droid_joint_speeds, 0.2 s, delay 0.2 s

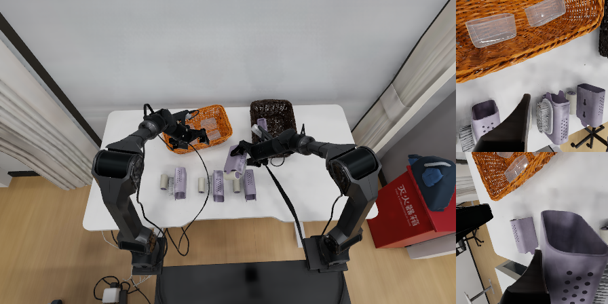R joints 23 105 -57 70 37 -18, 310 -13 174, 12 69 -71, -19 -69 -70, 66. L joints -11 104 -69 -30 47 8, 372 154 179, 16 -43 -89, -3 -90 43, 90. Camera -148 47 1014, 50 -2 -87, -1 -100 1

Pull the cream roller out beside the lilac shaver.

[0.00, 0.00, 0.00, 0.00, 0.00, 0.00, 0.75, -0.08, -0.30, 0.40, -0.41, 0.04, 0.45, 0.09]
